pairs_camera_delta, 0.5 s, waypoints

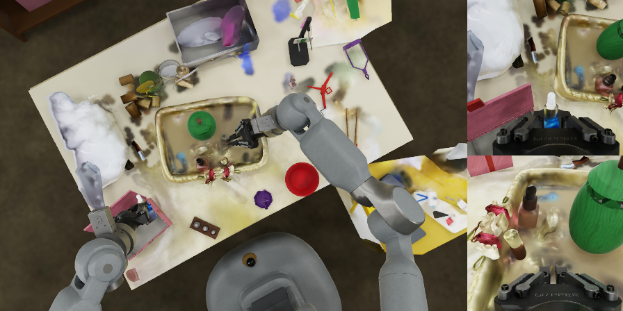R -16 -41 1236, -61 24 75, -29 -95 6, 8. L -251 133 1064, 6 -29 95, 96 -26 -14, 20. Camera 1263, 0 -6 -100

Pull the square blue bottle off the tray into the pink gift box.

R: position x=+0 y=-1 z=-1 rotation rx=+0.2 ry=+0.0 rz=-0.1 grip=+1 | L: position x=-70 y=+107 z=+90 rotation rx=-14.4 ry=-5.4 rz=+3.9 grip=-20
